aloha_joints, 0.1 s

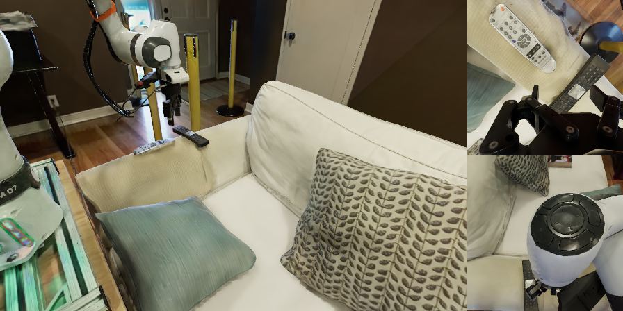R joints 43 31 -11 -122 12 154 67, 495 288 440, 2 2 -100, 72 70 2, 78. Camera 114 -491 843, 56 61 -56, 76 -65 5
[0.742, 0.543, -0.200, -2.134, 0.217, 2.684, 1.169, 0.92]

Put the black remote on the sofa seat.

[0.762, 0.636, -0.254, -1.978, 0.259, 2.581, 1.373, 0.92]
